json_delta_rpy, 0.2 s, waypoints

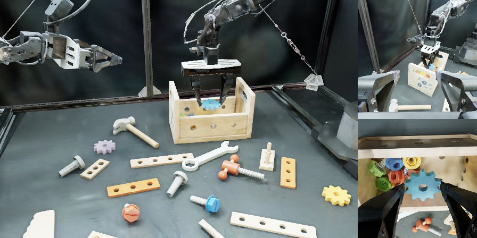R 204 -141 84, 0 0 -100, -7 -100 0, 51. L 168 112 236, 41 -89 -22, -90 -43 8, 61. Camera -589 108 469, 87 -18 -47, -20 -98 0

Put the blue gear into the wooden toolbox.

{"right": {"position": {"x": -3.7, "y": -3.8, "z": -11.0}, "rotation": {"roll": -0.8, "pitch": 0.5, "yaw": 0.0}, "grip": 0.59}, "left": {"position": {"x": 0.0, "y": 0.0, "z": -0.1}, "rotation": {"roll": 0.1, "pitch": 0.0, "yaw": -0.1}}}
